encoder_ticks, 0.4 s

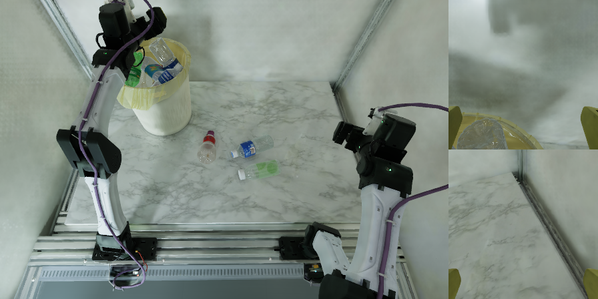R joints -20 51 60 -42 0 0, 267 -412 295, 78 -32 -55, -38 -93 0, 93. L joints -5 122 131 -16 4 -26, 627 224 412, 97 -19 -12, -12 -89 45, 91. Camera -110 -9 851, 51 -1 -86, -1 -100 1
1824,2624,2733,1567,2048,2053,93,1992,3432,3535,1868,2099,1754,91

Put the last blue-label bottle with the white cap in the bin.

1824,2624,2733,1567,2048,2053,93,1973,3345,3511,1762,2125,1843,93
